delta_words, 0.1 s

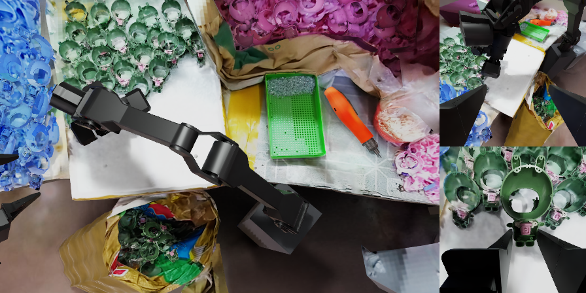R -271 812 301, -15 93 34, 87 -4 50, 29. L -372 613 107, 63 63 45, 59 -1 -81, 86. Camera 905, 0 96 26, 100 0 0

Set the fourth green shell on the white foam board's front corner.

R right 11 up 6 near 1 tipaway 0 close 29 L right 0 tipaway 0
